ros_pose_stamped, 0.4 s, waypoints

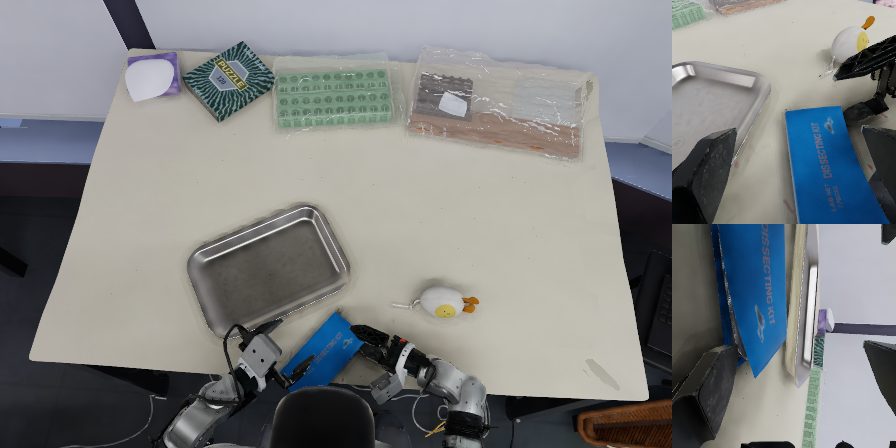R 241 -41 49, 41 88 -26, 17 20 96, 81. L 217 76 115, 67 -65 -37, -70 -72 1, 81. Camera 20 -10 1072, 41 2 -91, 5 -100 0
right_pose: {position: {x: 0.2408, y: -0.0407, z: 0.0487}, orientation: {x: 0.197, y: 0.768, z: 0.599, w: 0.111}}
right_gripper: {position: 0.0806}
left_pose: {position: {x: 0.2169, y: 0.0760, z: 0.1154}, orientation: {x: 0.767, y: -0.306, z: 0.520, w: 0.217}}
left_gripper: {position: 0.0808}

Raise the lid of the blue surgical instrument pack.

right_pose: {position: {x: 0.2420, y: -0.0398, z: 0.0554}, orientation: {x: 0.199, y: 0.769, z: 0.598, w: 0.111}}
right_gripper: {position: 0.0728}
left_pose: {position: {x: 0.2172, y: 0.0762, z: 0.1153}, orientation: {x: 0.768, y: -0.305, z: 0.520, w: 0.217}}
